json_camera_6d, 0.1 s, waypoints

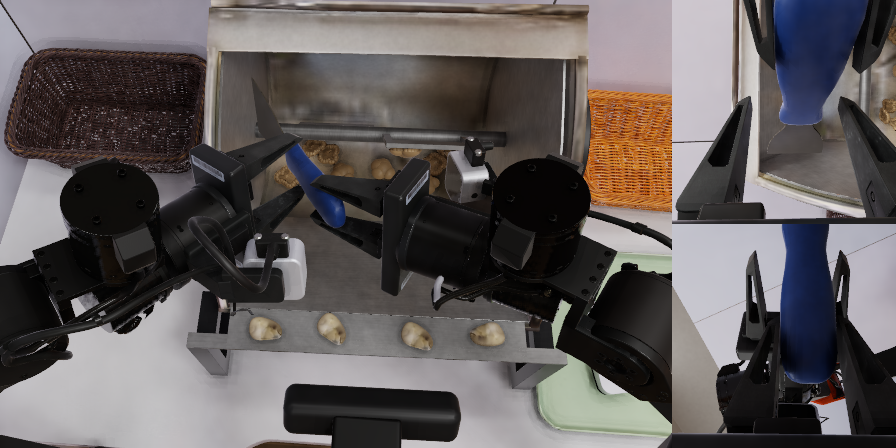R -10 -19 515, -86 -32 39, 3 75 67, 31. L -39 -48 541, 67 -51 55, 4 76 65, 53. Camera 874, 0 -43 -90
{"right": {"position": [-0.010, -0.019, 0.515], "rotation": [0.503, -0.585, 0.636, 0.026, 0.746, 0.666], "gripper": 0.031}, "left": {"position": [-0.039, -0.048, 0.541], "rotation": [0.744, 0.414, -0.525, 0.040, 0.757, 0.652], "gripper": 0.053}}

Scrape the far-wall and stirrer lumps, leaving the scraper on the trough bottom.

{"right": {"position": [-0.009, -0.020, 0.512], "rotation": [0.507, -0.586, 0.632, 0.018, 0.741, 0.672], "gripper": 0.000}, "left": {"position": [-0.059, -0.035, 0.523], "rotation": [0.749, 0.416, -0.516, 0.029, 0.757, 0.653], "gripper": 0.054}}
